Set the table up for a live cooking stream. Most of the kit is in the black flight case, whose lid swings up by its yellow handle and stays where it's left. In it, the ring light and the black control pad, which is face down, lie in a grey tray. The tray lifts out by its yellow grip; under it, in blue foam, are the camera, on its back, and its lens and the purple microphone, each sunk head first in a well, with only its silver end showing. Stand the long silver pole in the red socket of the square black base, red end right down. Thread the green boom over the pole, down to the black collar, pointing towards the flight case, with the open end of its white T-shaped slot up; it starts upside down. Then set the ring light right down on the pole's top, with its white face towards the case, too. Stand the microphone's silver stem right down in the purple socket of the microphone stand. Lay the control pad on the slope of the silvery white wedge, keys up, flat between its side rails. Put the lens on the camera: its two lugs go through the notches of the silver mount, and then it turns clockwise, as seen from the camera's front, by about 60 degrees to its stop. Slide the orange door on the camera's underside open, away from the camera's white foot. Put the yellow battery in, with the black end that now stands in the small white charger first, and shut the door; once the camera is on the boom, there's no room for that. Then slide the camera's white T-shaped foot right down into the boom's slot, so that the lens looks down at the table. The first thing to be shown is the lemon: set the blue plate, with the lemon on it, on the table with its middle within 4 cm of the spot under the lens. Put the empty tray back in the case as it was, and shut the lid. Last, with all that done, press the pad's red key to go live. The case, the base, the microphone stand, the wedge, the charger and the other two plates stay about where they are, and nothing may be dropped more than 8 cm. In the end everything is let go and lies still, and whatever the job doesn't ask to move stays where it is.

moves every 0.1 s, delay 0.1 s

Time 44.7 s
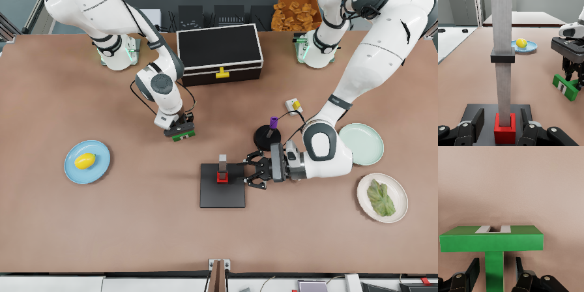C571 R455732354498600500406498467050e399584416 L515694292409542501501500600050e618605385

R504505495
R502505497
R501504498
R501502499
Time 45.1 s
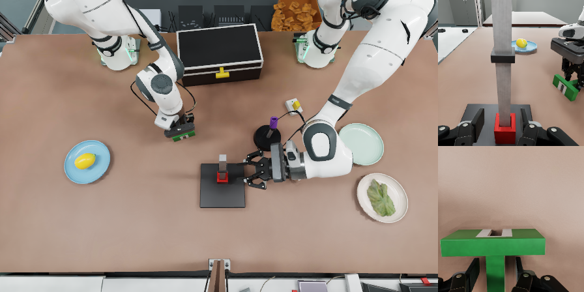C571 R456733353499600498405499467050e400585416 L515694292409542501501500600050e618605385

hold
hold
hold
hold
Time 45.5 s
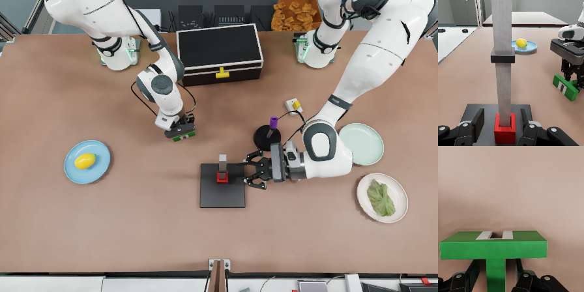C571 R456733352500600498405499467050e400585415 L515694292409542501501500600050e618605385

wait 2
R499499501500500500460
R499499501500500500460
R499499501500500500460
R499499501500500500468
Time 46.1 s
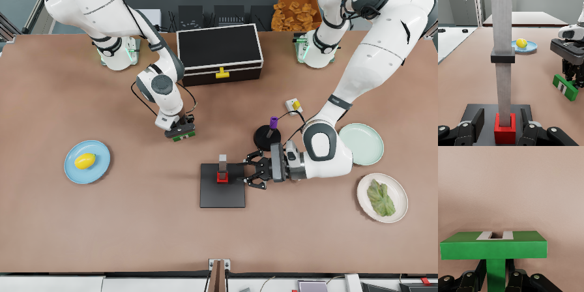C571 R456733352500600498405499467027e400585415 L515694292409542501501500600050e618605385

R499499501500500500479
R499499501500500500479
R499499501500500500479
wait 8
R499484501 L500497503505498501500
R499469501 L501495506510496501500
R499455501 L501493509515494502500
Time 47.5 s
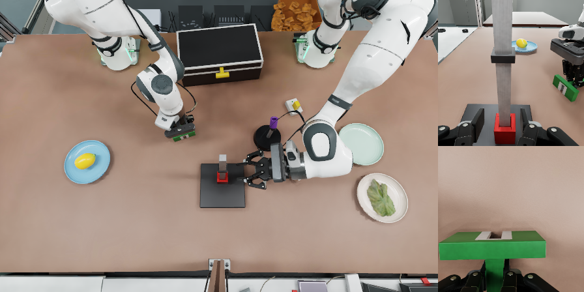C571 R456732352500600498405499467021e400584416 L515694292409542501500499600050e618605385

R498460503 L502494509512495501500
R500457504500500500490 L503493512514495501500
R502457504499501500490 L504492515516495502500
R505455504 L505490518518494502500
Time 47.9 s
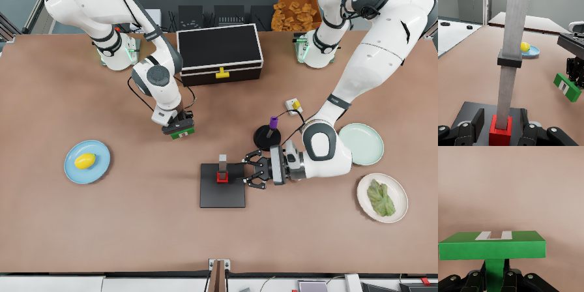C571 R457721351500600496405499468021e396580421 L514694293409541501495487599050e618605385

R512454503497503500490 L507488520519494502500
R518453502496504499490 L508486521519493501500
R522453500494504499490 L509485522519493501500
R525454498494504499490 L509485523519494501500
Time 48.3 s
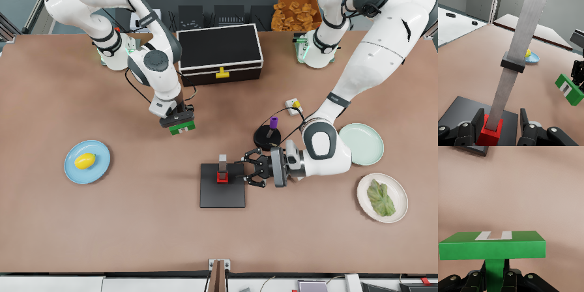C571 R460708351501600492404499471021e392575427 L514692295408539501489470595050e619604386

R527455496494505499490 L509486523519494501500
R528455494493505499490 L509486523520494502500
R521467494496504500490 L509489519515495501500
R521468494496504500490 L508489519515495501500
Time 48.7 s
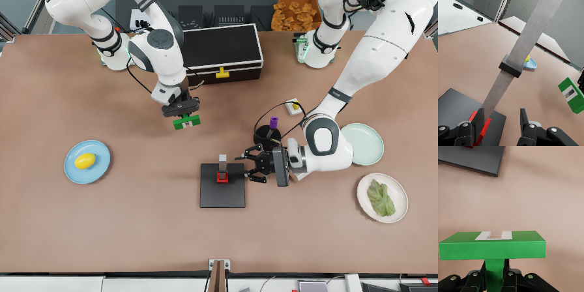C571 R468694350503598483403499476021e390573433 L514690298407537501483453587050e620601388

R522466493495504500490 L508489520516495501500
R526460491493505500490 L508487521518494501500
R521468494495503500490 L508488519513496501500
R522465495495503500490 L509488519514496501500
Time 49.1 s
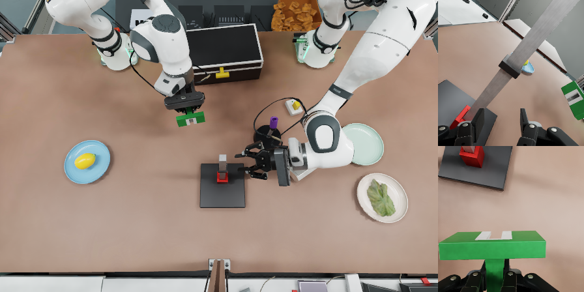C571 R474685348503597476402498481021e389572435 L515688300407536501479442578050e620599389

R523463494495504500490 L509488520516495501500
R526459492494505500490 L509487521518494502500
R522467494495504500490 L508489519514496501500
R523466494495504500490 L508488519514496501500
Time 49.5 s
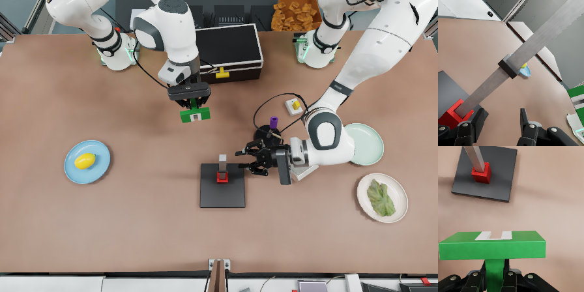C571 R480675347503595470401499485021e389571436 L515687302406534501476431568050e621597391

R524465493494504500490 L508487519516495501500
R527460492494505500490 L508487520518495501500
R522468494496504500490 L509488519514496501500
R523467494495504500490 L509488519514496501500
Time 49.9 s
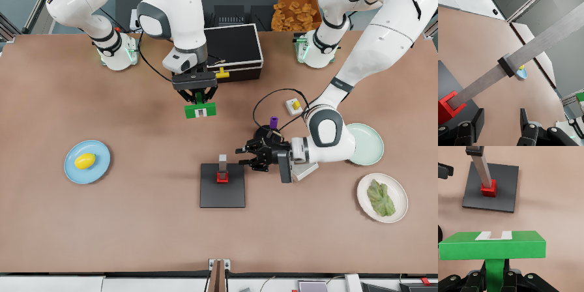C571 R486665346503593463401499490021e390571437 L515685305406533502474422557050e621595392

R525465492494504500490 L509488519515495501500
R528461491493505500490 L509487521518495502500
R524470493495504501490 L508488519514496501500
R526470493495504501490 L509488519514496501500
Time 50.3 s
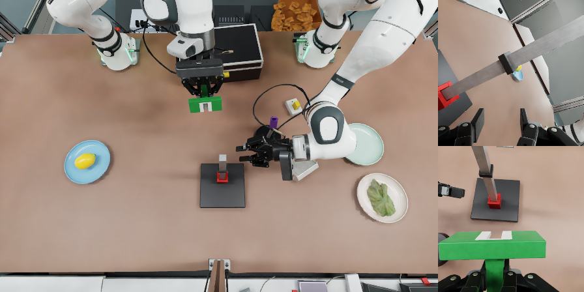C571 R491655345503590457400500494021e391571438 L516684307405531502473415545050e622593394

R528469491495505500490 L509488519516495501500
R533465489494505500490 L509487520518495501500
R528474490496504500490 L508488518514496501500
R521486491498502501490 L509487520517495501500
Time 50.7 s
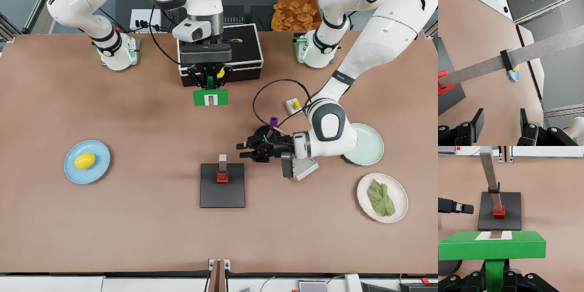C571 R497645344502587451400501498021e393572438 L516682309405530501472409531050e622591395

R514497492 L509485522521494502500
R509502493 L510484525525493502500
R508502494 L510483526527493502500
R507500495 L511483527528493502500
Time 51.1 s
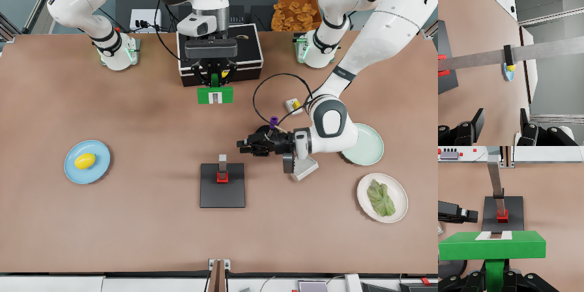C571 R499644343501587450400501499021e394573437 L516680312404528501473405513050e623589397

R508499495 L511483527528493503500
R507498496 L511483527528492503500
R504498497 L511484526528493502500
R501499498 L510487522520495501500
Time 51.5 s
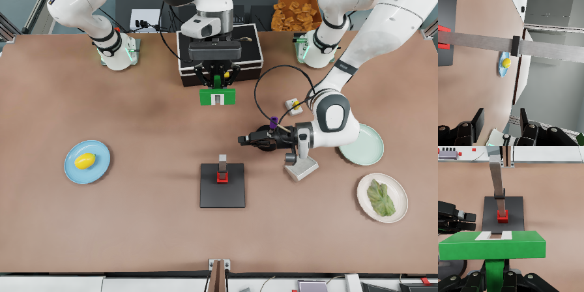C571 R501644342500587451400500499021e396574436 L517677317403524502476404484050e624586400

L509487521519495501500
R497499500 L509487520518495501500
R497499501 L509487520518496501500
R498499501 L509487520518496501500
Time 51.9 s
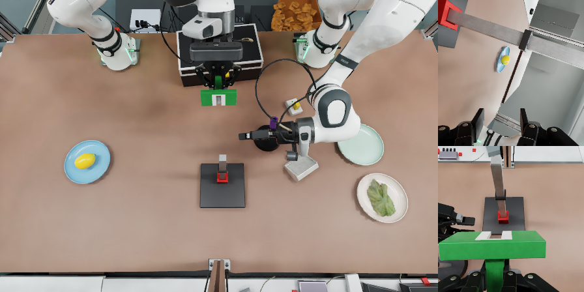C571 R501644342500587451400500500021e397574435 L517674320403523502478410463050e624584403

R498499502 L510487519517496502500
R498499502 L510487519517496502500
R498499502 L509488518515496501500
R498499501 L509490515511497501500
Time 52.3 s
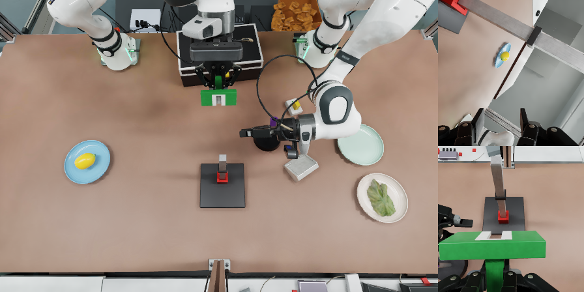C571 R501644342500587451400500500021e397574435 L518673323402521502481416449050e624582405

R498499501 L508491513507498500500
R498500501 L508492511504499500500
R498500501 L508493510503500500500
R498500501 L507493510
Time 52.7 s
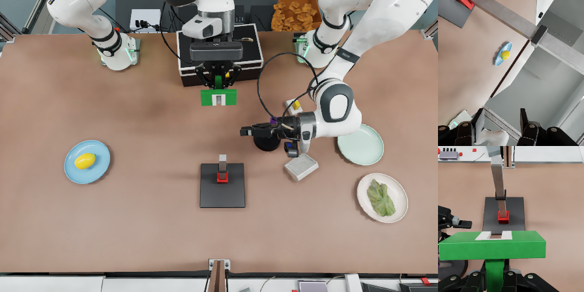C571 R501644342500587451400500499021e397574435 L518672324402521501482418446050e625582406

R498501501 L507493510
R498501501 L507494509
R498501501 L505496507
R498501501 L503498504
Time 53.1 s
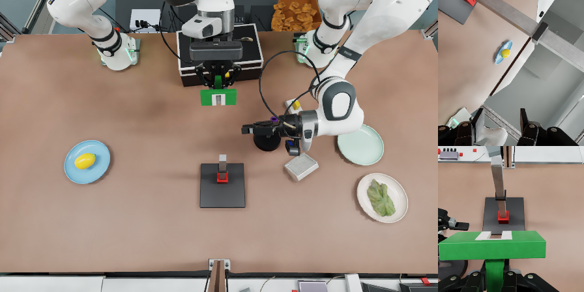C571 R501644342500587450400500499021e397574435 L519671325402521502482419444050e625581408

hold
hold
L498501498
L498501498
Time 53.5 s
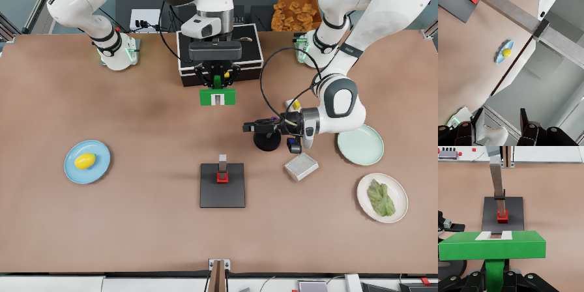C571 R500644342500587451400499499021e396574436 L520670327402521502481419444050e625579409

L498501498
L498501498
L498501498
L498501498
L498501498
L499501498
L499498502508498501500
L500495507516496502500
L501492511522495502500
L503491516525495502500
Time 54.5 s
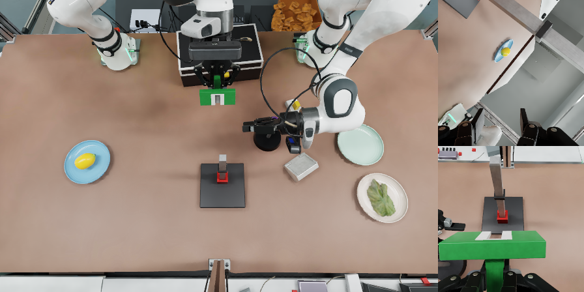C571 R500644342500587451400499499021e396574436 L519669327402519501484425436050e625579409

L505489518526495502500
L508487520527495501500
L509486521527495501500
L509486522527495501500
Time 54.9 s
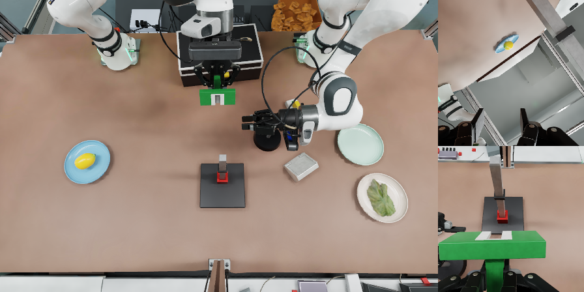C571 R500644342500587451400499499021e396574436 L519667331401515502491448415050e625578411

L509486522526495501500
L509487523526496501500
L509487522526496500500
L509487522527496500500
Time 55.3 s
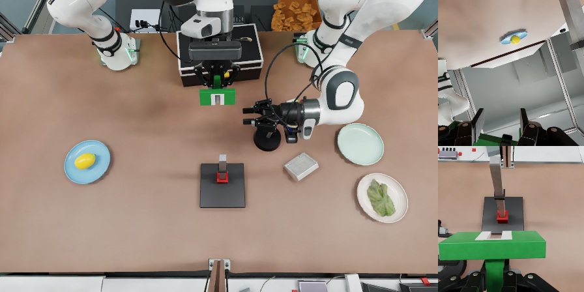C571 R500644342500587451400499499021e396574436 L520663335401511502495474404050e625576415

L509487521527496500505
L508487522527496501505
L508487522527496501505
L508487522527497501500
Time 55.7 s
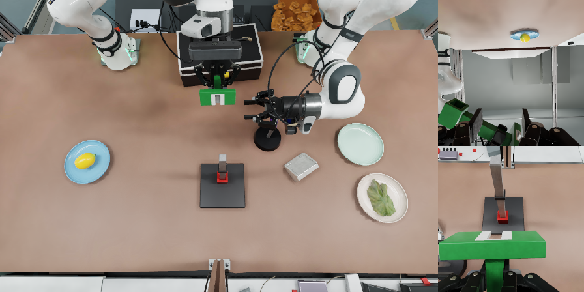C571 R500644342500587451400500499021e396574436 L520660339400509501498499400054e625574419

L509487522527497501500
L509487521527497501500
L509487521527497500500
L509487521526497500500
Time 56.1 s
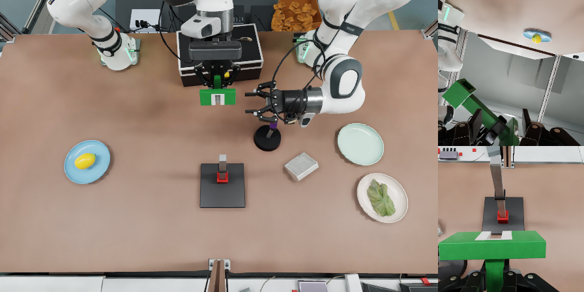C571 R500644342500587450400500499021e396574436 L521657344400505501500531405055e625572424

L508487522526498500500
L508487522527498501500
L508487522527498501500
L508488521527498501500
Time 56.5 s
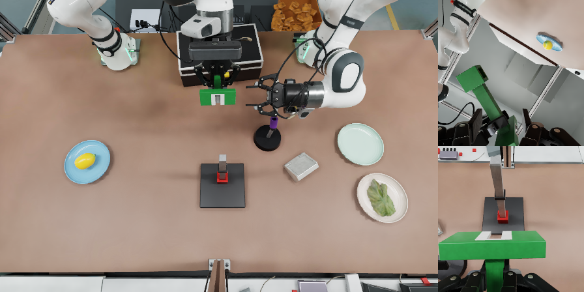C571 R500644342500587450400500499021e396574436 L522654348400503501500553415055e624570428

L509488521527498501500
L509487521527498501500
L505488520525498500500
L501489519523498500500
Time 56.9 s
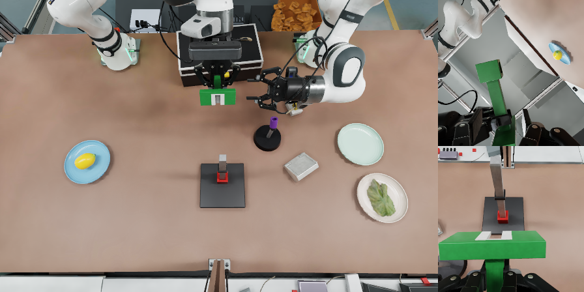C571 R500644342500587450400500499021e396574436 L522651353400500501499575434055e623569433

L492491515516498499500
L486494512510498499500
L484497510505499498500
L484500507503499497500
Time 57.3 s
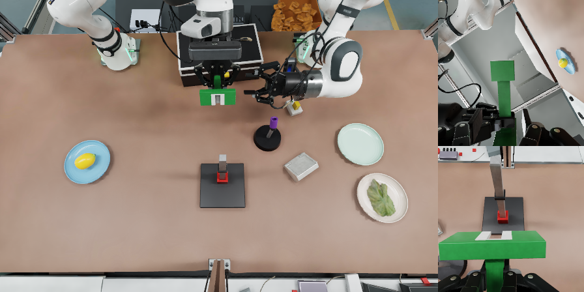C571 R500644342500587450400500499021e396574436 L519648356400497500498585447055e622568436

L486501504502499497500
L488501502501499497500
L489501500501499497500
L489501499501499497500
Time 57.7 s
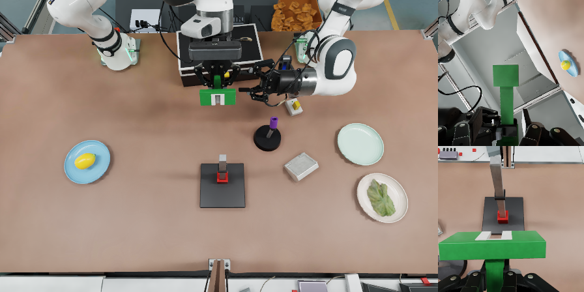C571 R500644342500587450400500499021e396574436 L516648358400497500498586449055e622568437

L488501498501499497500
L488501498501499497500
L490502498501499497500
L493503498501499497500
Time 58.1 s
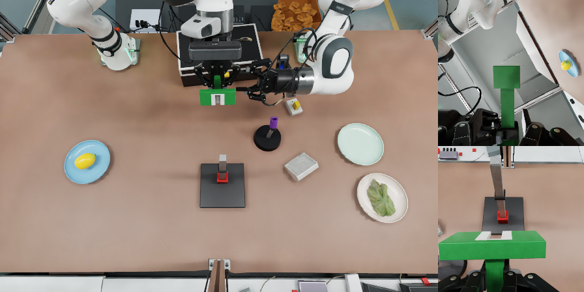C571 R500644342500587450400500499021e396574436 L513647358400497499498586449055e621568437

L495503497501499497500
L496503497501499497500
L496502497
L496502497
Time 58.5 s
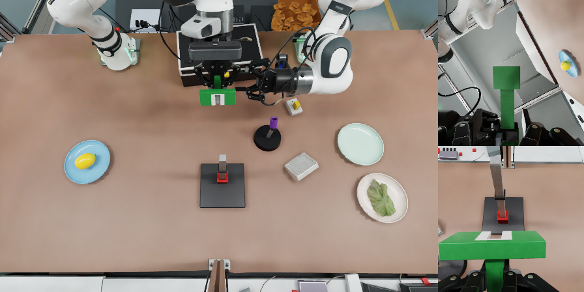C571 R500644342500587451400500499021e396574436 L513648358400498499499586449055e621568437

L496501498
L498501499
hold
hold
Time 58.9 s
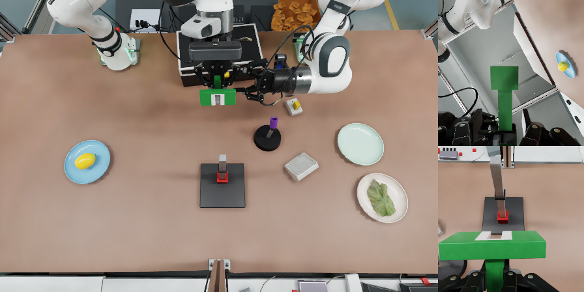C571 R500644342500587451400500499021e396574436 L511648357400500498501587450055e621568437

hold
hold
hold
hold
